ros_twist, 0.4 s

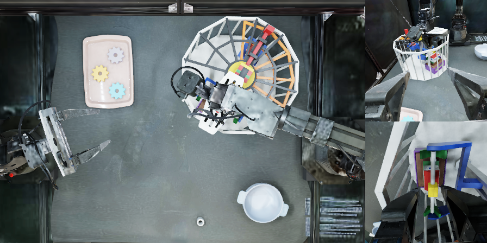R 130 -101 132, -3 1 -100, 87 -50 -4, 30. L 80 180 251, 29 -95 -13, -95 -28 -10, 62. Camera 113 0 897, -3 -1 -100, 0 -100 1

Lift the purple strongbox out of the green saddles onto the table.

right_twist: {linear: {x: 0.000, y: 0.000, z: 0.000}, angular: {x: 0.00, y: 0.00, z: 0.00}}
right_gripper: {position: 0.032}
left_twist: {linear: {x: 0.000, y: 0.000, z: 0.000}, angular: {x: 0.00, y: 0.00, z: 0.00}}
left_gripper: {position: 0.062}
